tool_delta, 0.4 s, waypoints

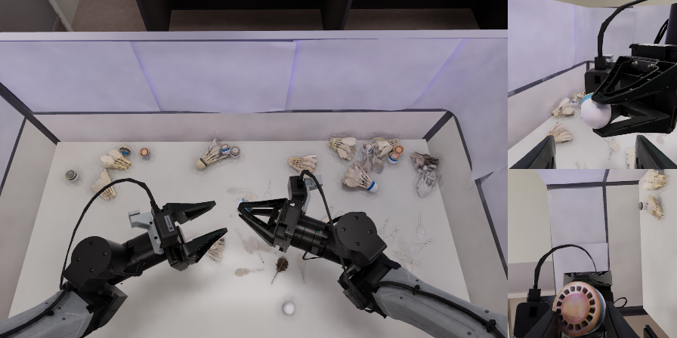R -10 548 176, -93 1 36, -1 100 -5, 28. L -68 546 162, 90 -7 43, 43 -3 -90, 51. Camera 763, 0 90 43, 100 0 0

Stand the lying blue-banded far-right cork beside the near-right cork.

R500500500500500500494 L497496533494514500500
